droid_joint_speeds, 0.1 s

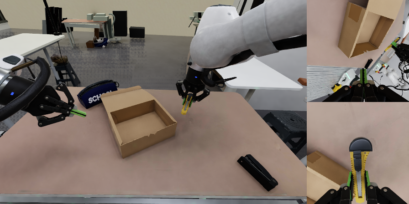R joints 10 -1 18 -124 3 128 52, 480 -149 130, 4 5 -100, -40 -91 -6, 25. L joints -23 -53 15 -170 -49 132 -24, 317 219 203, 19 -76 -62, 64 -38 66, 0. Camera 28 15 484, 78 -3 -62, 0 -100 4

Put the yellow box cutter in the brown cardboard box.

[0.25, 0.08, 0.22, 0.01, -0.08, 0.37, 1.40, 1.00, 0.00, 0.00, 0.00, 0.00, 0.00, 0.00, 0.00, 1.00]
